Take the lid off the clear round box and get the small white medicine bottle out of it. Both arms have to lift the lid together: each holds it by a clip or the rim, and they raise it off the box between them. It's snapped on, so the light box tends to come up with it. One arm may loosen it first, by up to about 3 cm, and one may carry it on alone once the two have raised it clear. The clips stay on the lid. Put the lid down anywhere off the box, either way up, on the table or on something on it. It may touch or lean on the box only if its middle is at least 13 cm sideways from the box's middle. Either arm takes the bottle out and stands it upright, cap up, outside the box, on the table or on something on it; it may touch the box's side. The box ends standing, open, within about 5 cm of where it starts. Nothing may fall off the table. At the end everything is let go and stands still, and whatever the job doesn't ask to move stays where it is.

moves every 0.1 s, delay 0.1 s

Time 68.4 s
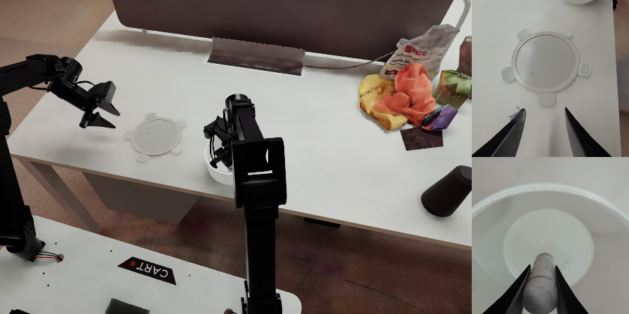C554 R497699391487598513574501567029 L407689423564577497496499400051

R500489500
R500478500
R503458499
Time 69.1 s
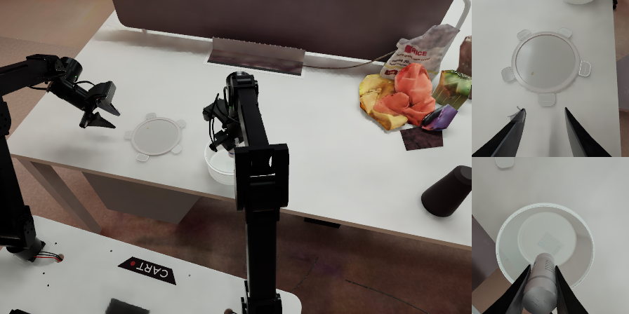C554 R500678391487598514575500566029 L407689423564577497496499400051

R502489494
R499497496
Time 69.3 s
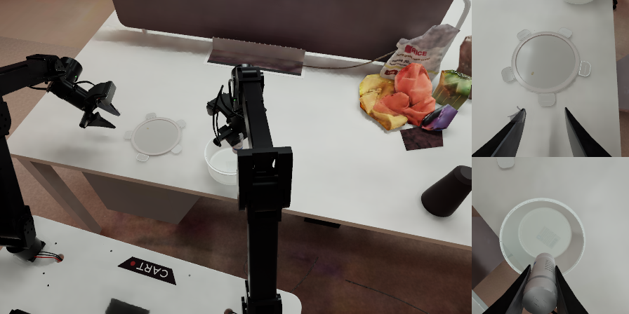C554 R502676390487598513576501565029 L407689423564577497496499400051

R499497499
R498497499
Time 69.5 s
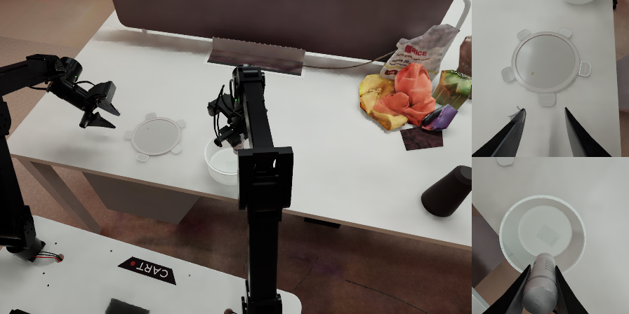C554 R502676390487598513576501565029 L407689423564577497496499400051

R499497499
R499497499
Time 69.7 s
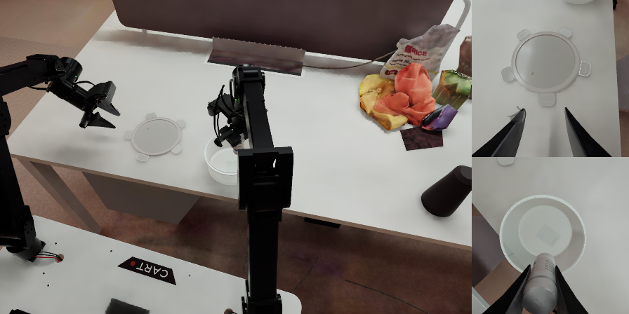C554 R502676390487598513575501566029 L407689423564577497496499400051

R499498500
R499498500
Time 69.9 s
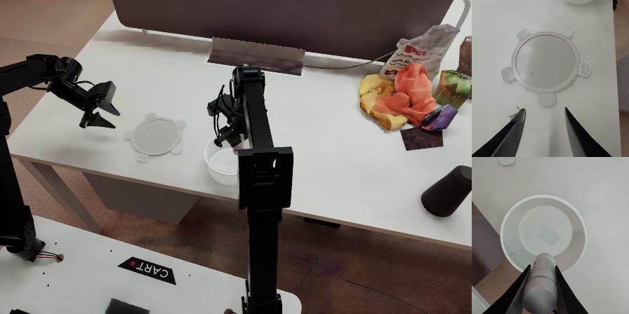C554 R502676390487598513575502566029 L407689423564577497496499400051

hold
hold
hold
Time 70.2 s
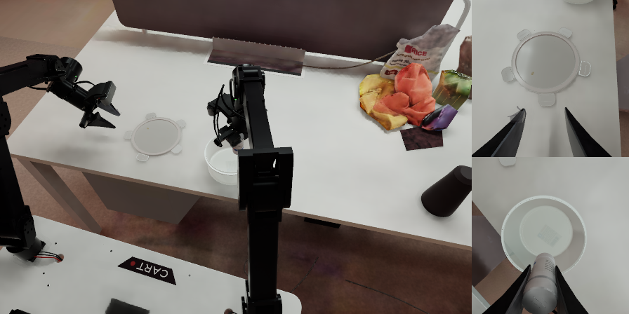C554 R501676390487598513575501566029 L407689423564577497496499400051

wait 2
R508500498
R517500496
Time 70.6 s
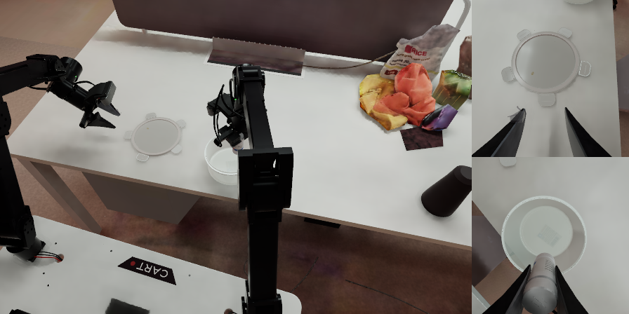C554 R501675390487598513575501567029 L407689423564577497496499400051

R531500492
R543501491
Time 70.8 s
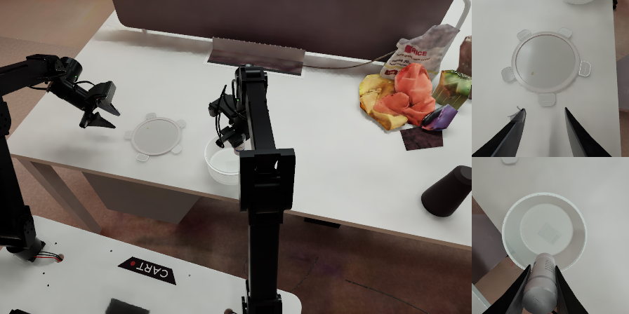C554 R506675388486598513574502567029 L407689423564577497496499400051

R550507489
R551512488
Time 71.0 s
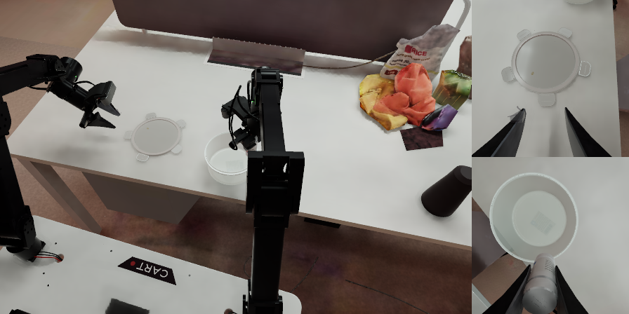C554 R515676386486598513575502566029 L407689423564577497496499400051

R540530491
R528544495
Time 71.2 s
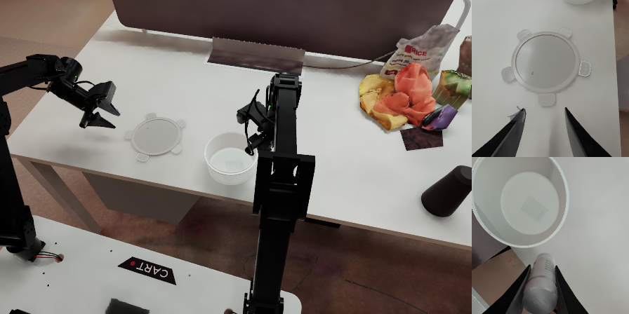C554 R525680383486598513576502565029 L407689423564577497496499400051

R512546500
R504540503
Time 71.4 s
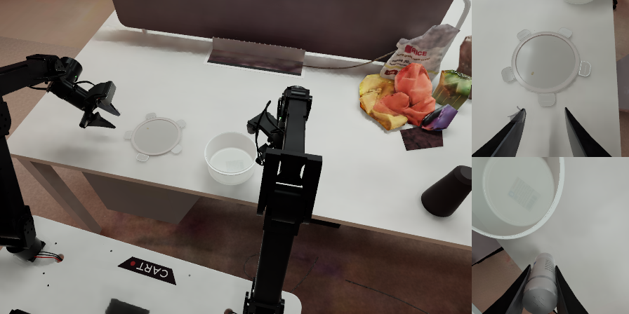C554 R528689382486598512575503566029 L407689423564577497496499400051

R501532505
R501527503
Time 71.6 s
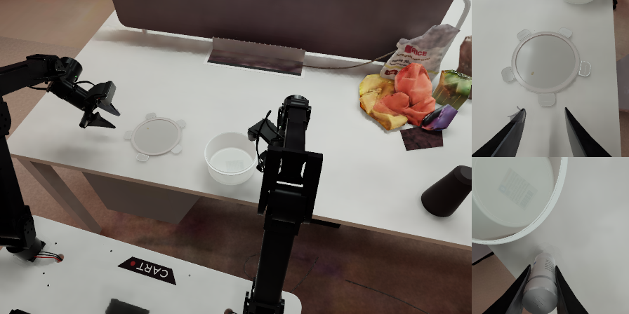C554 R528695382486598513575502566029 L407689423564577497496499400051

R501518502
R500514501
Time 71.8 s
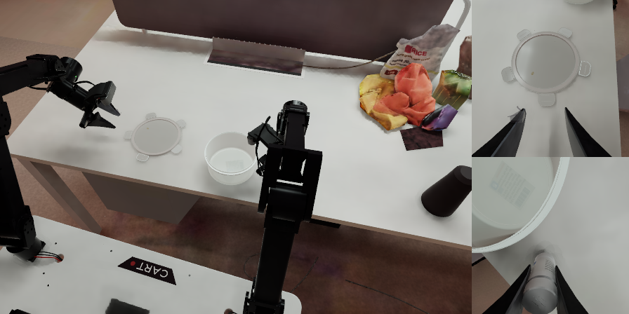C554 R528698382486598513575501566029 L407689423564577497496499400051

R500510501
R500508500
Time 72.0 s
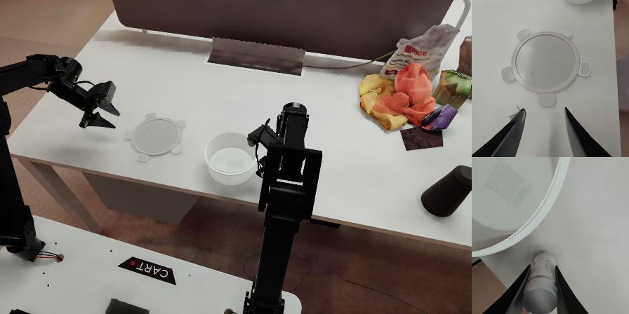C554 R528699383486598514575501566029 L407689423564577497496499400051

R500506500500500500524
R500505499499500500524
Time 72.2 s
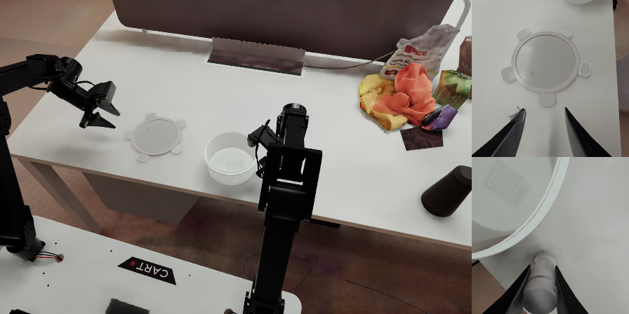C554 R528699383486598514575501566031 L407689423564577497496499400051

R500504500499500500520
R500504500
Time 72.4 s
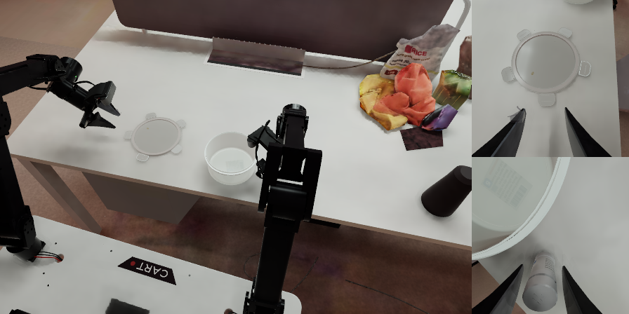C554 R528700383486598514575501566051 L407689423564577497496499400051

R501503499
R501502499
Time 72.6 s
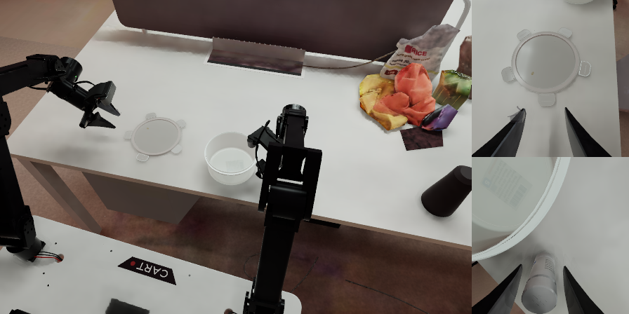C554 R528700383486598514575501566051 L407689423564577497496499400051

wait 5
R501489499
R502478498
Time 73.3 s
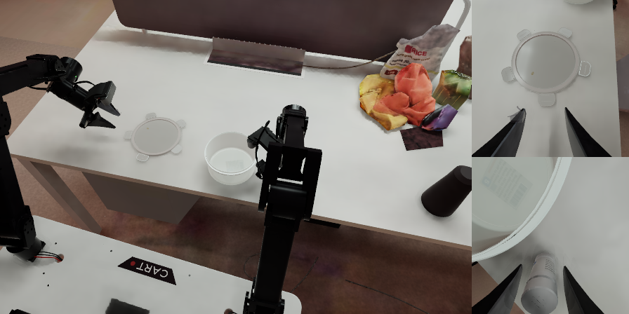C554 R528700382486598513575502567051 L407689423564577497496499400051

R503459496500500500509
R504446494501500500509
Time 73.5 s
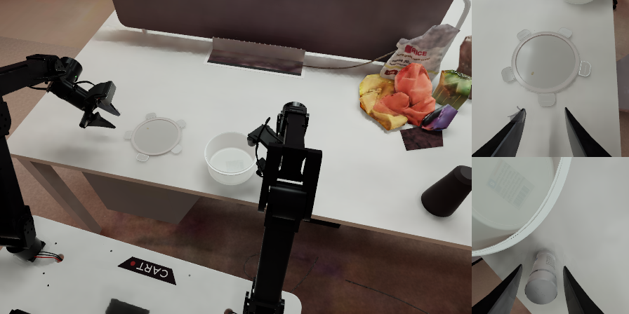C554 R528694382486598513574502567055 L407689423564577497496499400051

R503452494500500500509
R503464493499500500505
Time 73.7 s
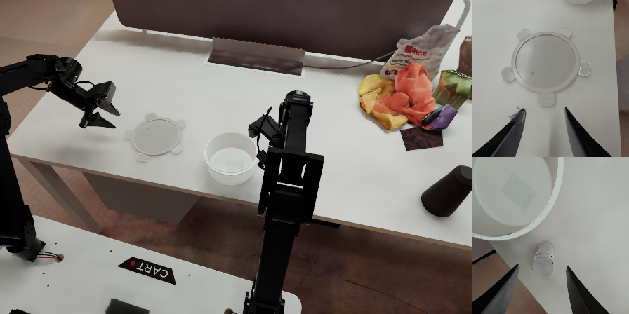C554 R529684383487598515574500567061 L407689423564577497496499400051

R501483493
R500492495
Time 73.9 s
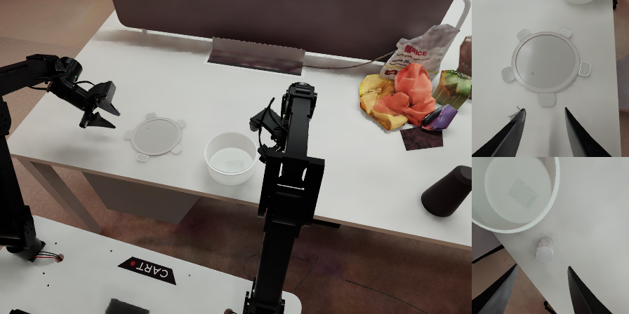C554 R529680382486598514574501567063 L407689423564577497496499400051

R500496498
R500496499
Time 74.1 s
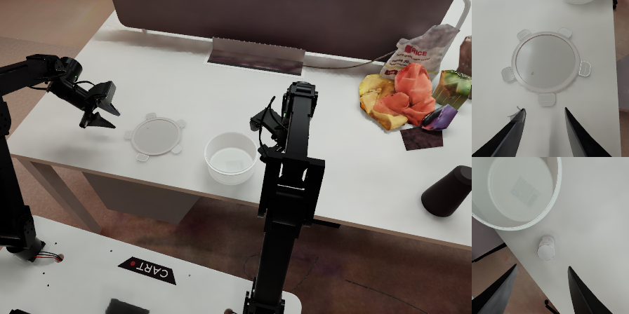C554 R529680381486598513574502567063 L407689423564577497496499400051

R500497499
R500497499
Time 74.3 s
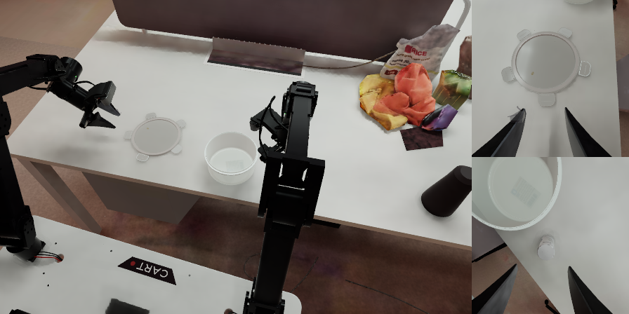C554 R529680381486598513574501567063 L407689423564577497496499400051

R500497499
R500498499
hold
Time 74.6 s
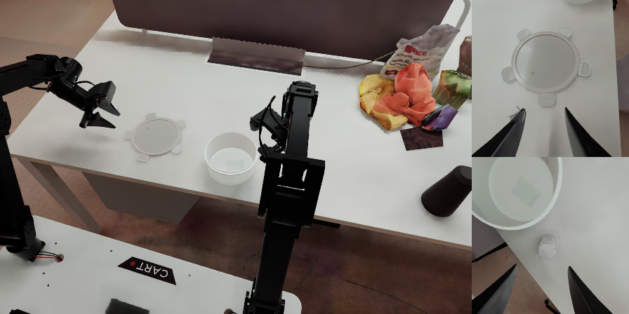C554 R529680381486598513574501567063 L407689423564577497496499400051

hold
hold
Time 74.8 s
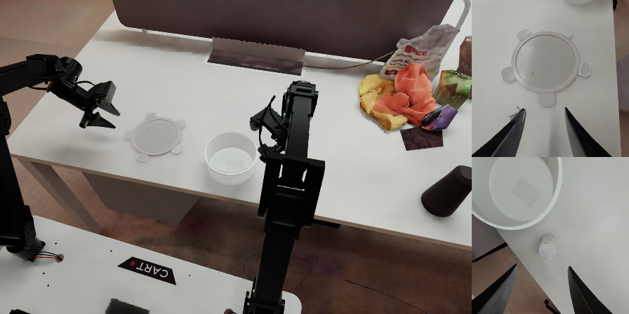C554 R529679381486598513574501567063 L407689423564577497496499400051

hold
hold
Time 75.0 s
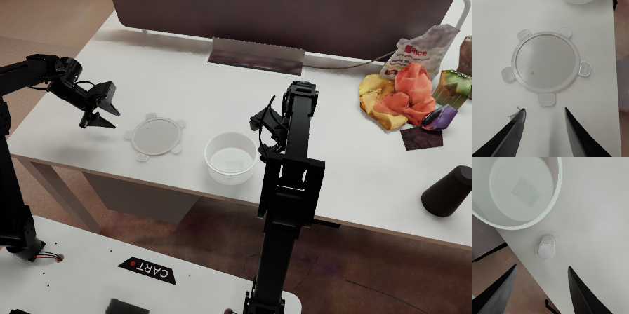C554 R529679381486598513574501567063 L407689423564577497496499400051

hold
hold
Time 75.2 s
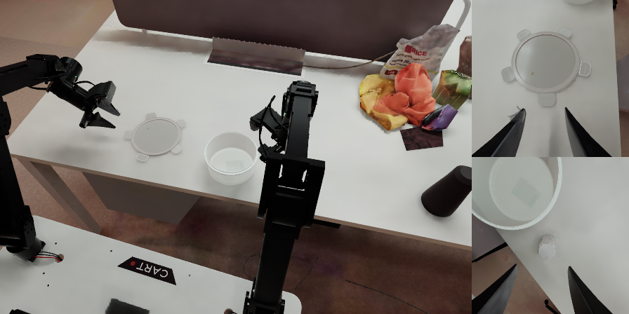C554 R529679381486598513574501567063 L407689423564577497496499400051

hold
hold
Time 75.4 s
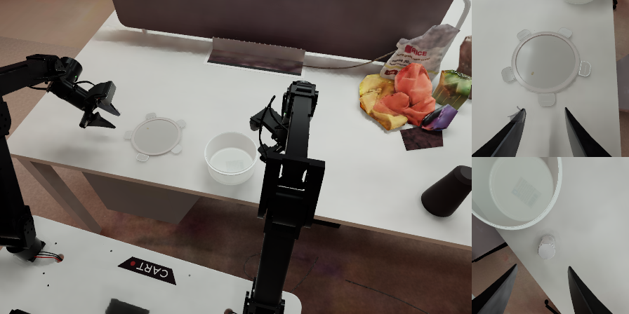C554 R529679381486598513574501567063 L407689423564577497496499400051

hold
hold
